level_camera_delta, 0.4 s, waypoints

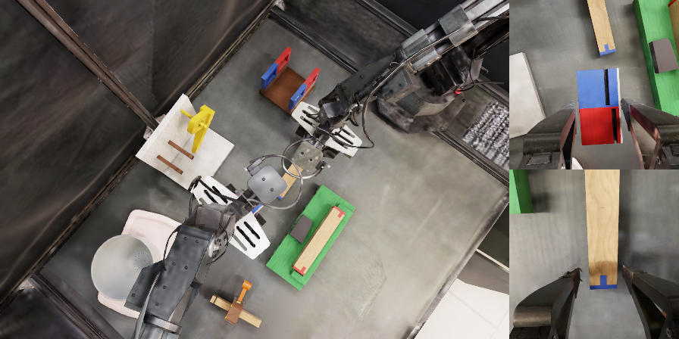R 135 737 191, -11 98 -15, -81 0 59, 41. L -17 633 44, 29 92 26, 67 1 -74, 44. Camera 766, 0 98 18, 100 0 0

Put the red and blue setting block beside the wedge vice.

R499498501500500500501 L605441477504515498456
